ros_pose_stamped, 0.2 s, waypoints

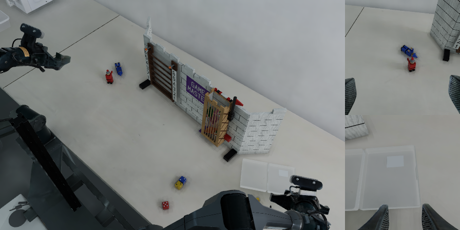R 440 -491 66, 59 39 -71, 52 -86 -4, 36. L 184 351 289, 78 23 -58, 28 -96 0, 99. Camera -108 -512 1010, 43 43 -79, 70 -71 -1
right_pose: {position: {x: 0.4404, y: -0.4909, z: 0.0663}, orientation: {x: -0.892, y: -0.241, z: -0.364, w: 0.119}}
right_gripper: {position: 0.0363}
left_pose: {position: {x: 0.1842, y: 0.3512, z: 0.2890}, orientation: {x: -0.880, y: -0.124, z: -0.455, w: 0.064}}
left_gripper: {position: 0.0990}

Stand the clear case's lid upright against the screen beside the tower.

right_pose: {position: {x: 0.4455, y: -0.5116, z: 0.0657}, orientation: {x: -0.874, y: -0.252, z: -0.398, w: 0.116}}
right_gripper: {position: 0.0357}
left_pose: {position: {x: 0.1842, y: 0.3512, z: 0.2890}, orientation: {x: -0.881, y: -0.122, z: -0.453, w: 0.065}}
left_gripper: {position: 0.0996}
